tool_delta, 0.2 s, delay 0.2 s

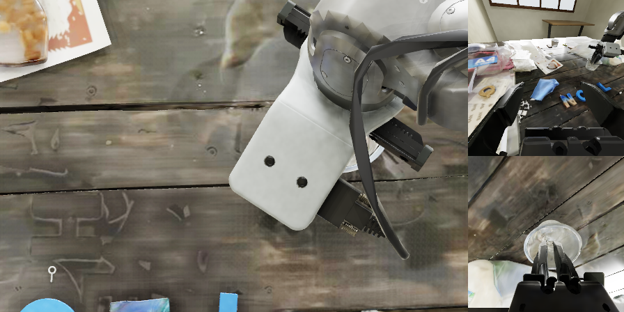R 62 670 180, -1 100 0, -82 0 57, 9. L -271 558 26, 37 25 90, 93 -8 -36, 82. Camera 704, -1 97 23, 100 1 0

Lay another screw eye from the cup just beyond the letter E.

R500499515501499499499 L500500500
